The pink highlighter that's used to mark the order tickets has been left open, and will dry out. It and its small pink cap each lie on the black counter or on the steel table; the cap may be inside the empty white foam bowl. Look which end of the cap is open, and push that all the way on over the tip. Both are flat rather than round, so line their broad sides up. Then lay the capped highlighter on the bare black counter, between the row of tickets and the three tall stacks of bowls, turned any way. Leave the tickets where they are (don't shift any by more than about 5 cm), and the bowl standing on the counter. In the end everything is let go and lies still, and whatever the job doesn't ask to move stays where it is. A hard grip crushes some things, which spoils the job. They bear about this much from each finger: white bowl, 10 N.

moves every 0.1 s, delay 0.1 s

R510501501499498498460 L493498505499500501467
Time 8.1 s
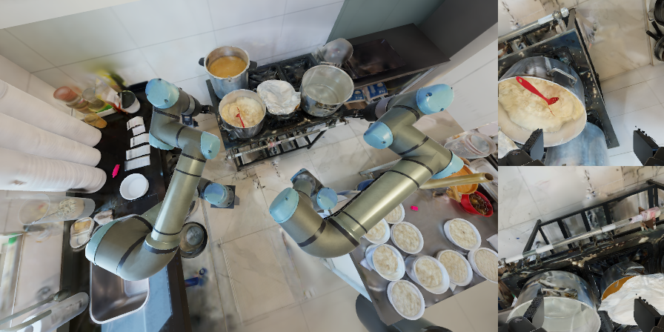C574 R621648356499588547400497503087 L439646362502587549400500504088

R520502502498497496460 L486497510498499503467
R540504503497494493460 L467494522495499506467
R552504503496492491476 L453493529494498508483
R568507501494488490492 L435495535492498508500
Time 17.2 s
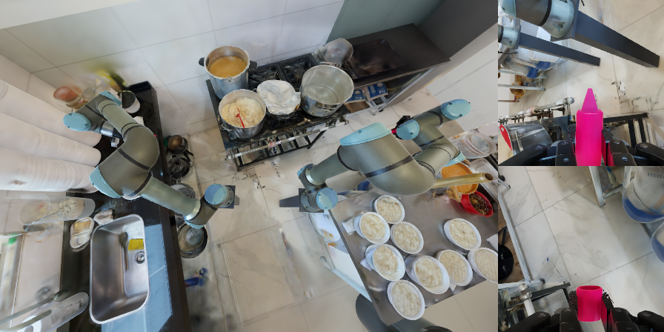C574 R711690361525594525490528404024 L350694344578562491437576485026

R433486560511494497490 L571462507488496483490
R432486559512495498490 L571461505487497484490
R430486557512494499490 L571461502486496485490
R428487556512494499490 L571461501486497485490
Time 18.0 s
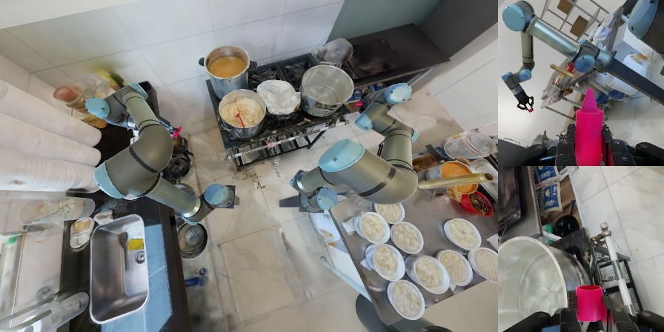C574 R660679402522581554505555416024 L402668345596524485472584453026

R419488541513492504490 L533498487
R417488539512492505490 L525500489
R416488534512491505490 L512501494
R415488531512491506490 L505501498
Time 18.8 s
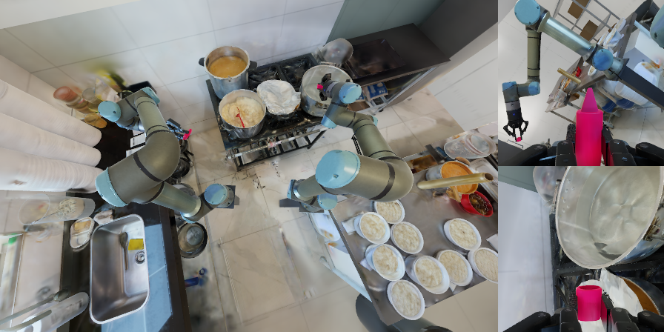C574 R599669426498561579511579439024 L414667341597521485474583450026

R409489509510489509490
R409490505509489510490
R409489499508489511490
R408490496508489511490
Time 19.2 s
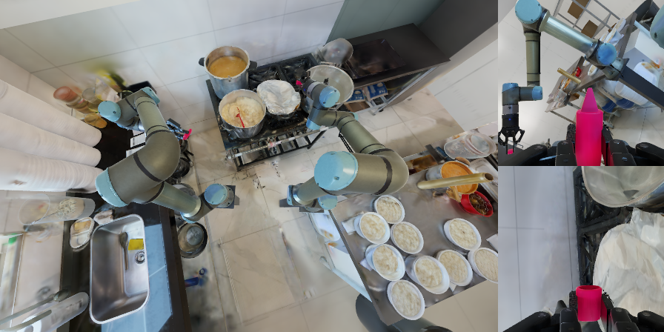C574 R566665429481550584509587451024 L414667341597521485474583450026

R409491489507488511490
R410492486507488511490
R411492479506488511490
R411492475506488512490
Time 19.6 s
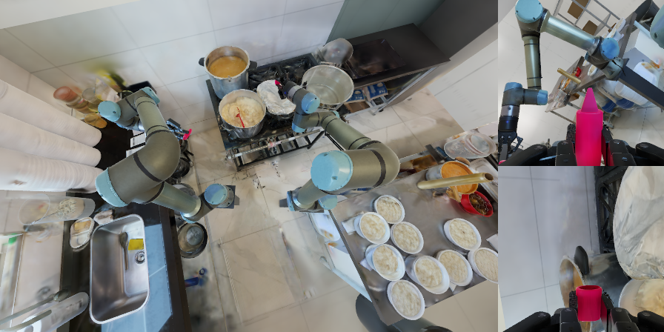C574 R533661425462538584503592460024 L414667341597521485474583450026

R414493468505487512490
R416494465504486512490
R418495459503486512490
R419495455503486512490
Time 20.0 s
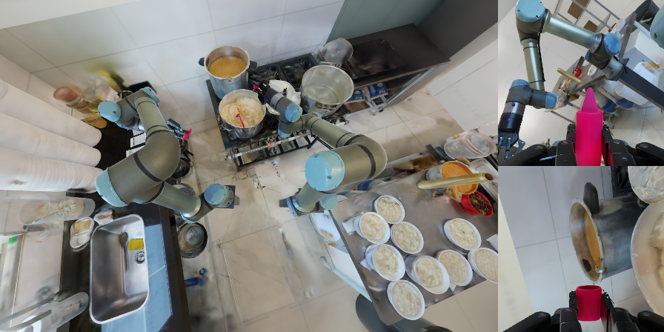C574 R502658414444525579495594466024 L414667341597521485474583450026

R423495449502486512490
R426496445502486512490
R430497441501486512490
R433498438501486512490
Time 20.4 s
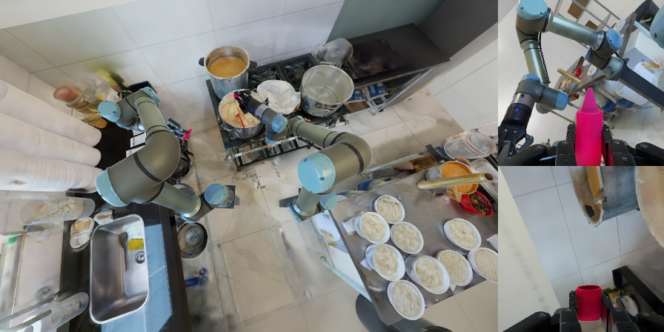C574 R474656395428513568486593467024 L414667341597521485474583450026

R437498433500485511490
R440498430500485511490
R443499427499484511490
R446499426499484512490
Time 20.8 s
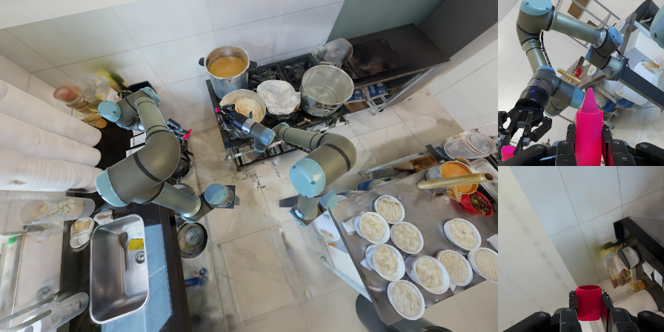C574 R452655370415501553479591464024 L414667341597521485474583450026

R449500423498483511490
R451500422498484511490
R451502423497484510490
R450502424497484510490
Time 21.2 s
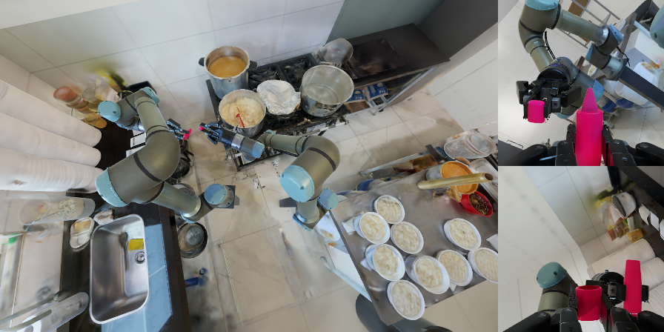C574 R433654343407490535474587458024 L414667341597521485474583450026

R450502444497486507490
R451502462498489505490
R460502487499495503490
R469502497
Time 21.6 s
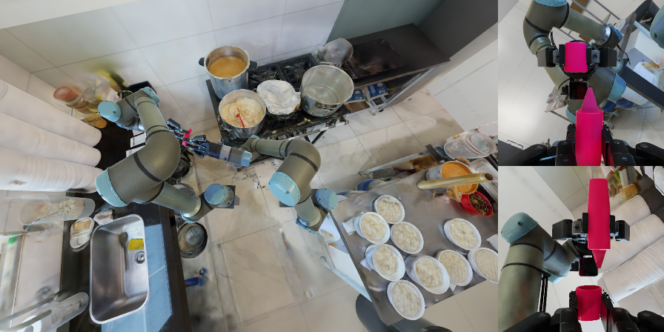C574 R415655324404482520474583451024 L414667341597521485474583450026

R485501504
R493501501
R499502500
R499502500
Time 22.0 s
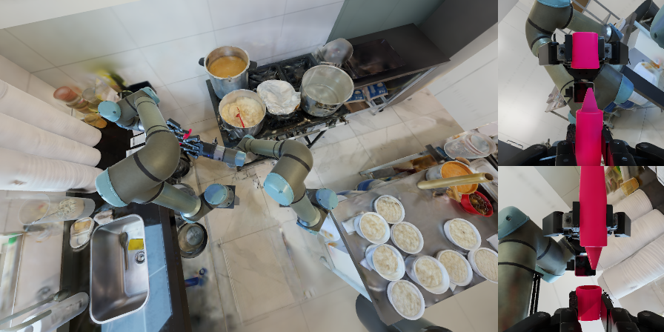C574 R410655324404481520473583450024 L414667341597521485474583450026

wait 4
R500501501
R501501501
R501503503
R502505505499499500490
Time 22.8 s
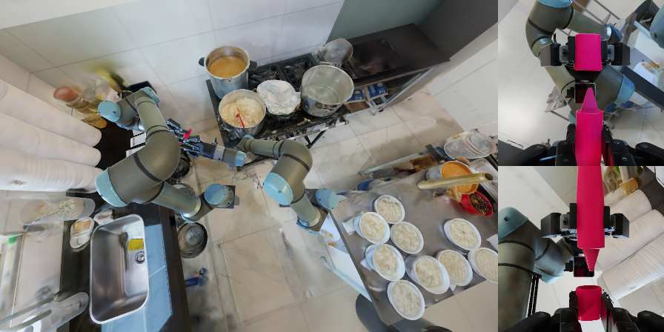C574 R410655324404481520474583450024 L414667341597521485474583450026

R502507507
R503506508
R502506509
R502506509
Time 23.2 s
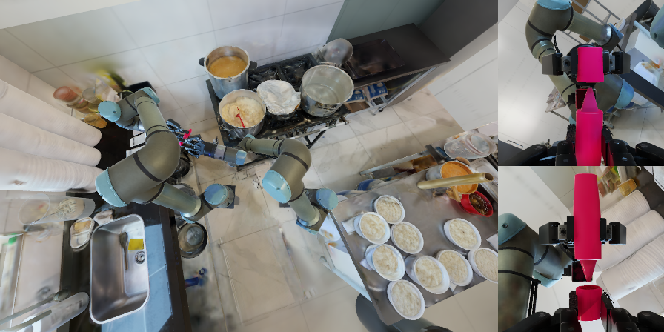C574 R410657326404481519474582449024 L414667341597521485474583450026

R502506510
R502506510
R501506510
R501505508
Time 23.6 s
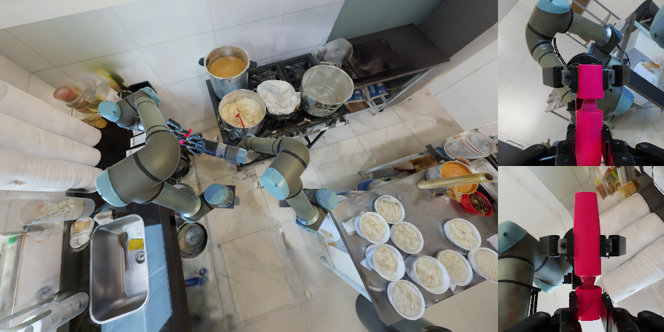C574 R411659329404481519474582450024 L414667341597521485474583450026

R501504508
R501505508
R501503505
R501503504
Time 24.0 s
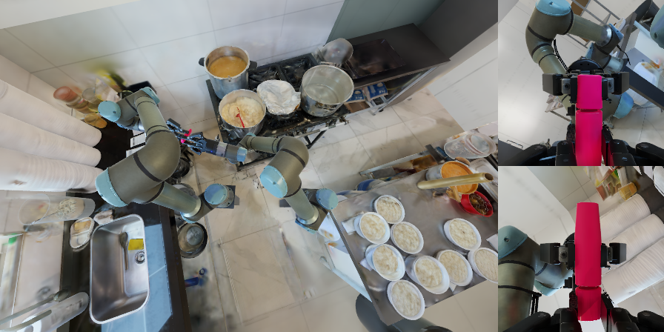C574 R411661331404481519474582450024 L414667341597521485474583450026

R501502504
R500502504
R500502503
R500502503
R501502503
R501502503
R501502503
R501502503
R501502503
R501502503
R501502503
R501502503
R501502503
R501502503
R501502504498500500490
R501503504
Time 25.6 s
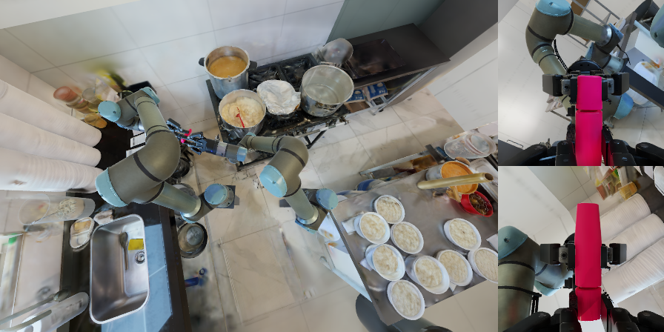C574 R411661332404481518474582450024 L414667341597521485474583450026

R501503504497499500490
R501502503
R501502503
R500502503
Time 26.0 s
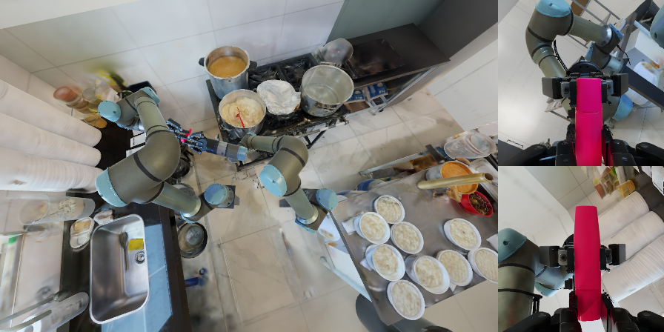C574 R411661332403481518474581448024 L414667341597521485474583450026

R500502503
R500502503
R501502503
R501502503
R501502503
R500502503
R500502503
R500502503
R501502503
R501502503
R501502503
R501502503
R501502503499500499537
R501502503499500499537
R501502503499501499537
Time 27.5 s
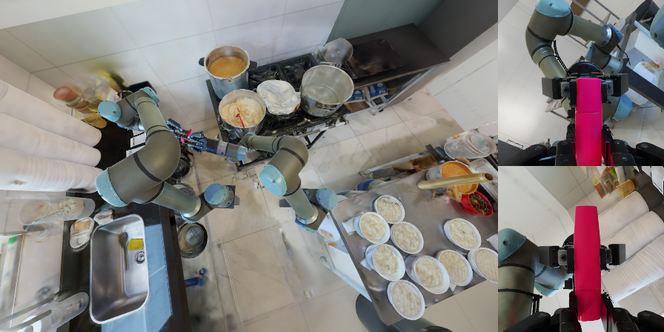C574 R411661333403481518475581447029 L414667341597521485474583450026

R501500501500500500528
R504500500500500500515 L492498502
R507500498 L485496504
R517503498 L464500508502500503490
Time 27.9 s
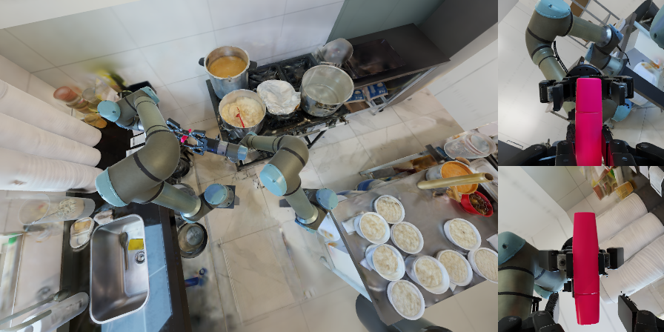C574 R412662333403482518475581447061 L413666341597521484474583450026

R525504496 L449505511503500505490
R530505495 L433516514506501510490
R530504494 L430524515508501512490
R523503496 L428531515509501516490
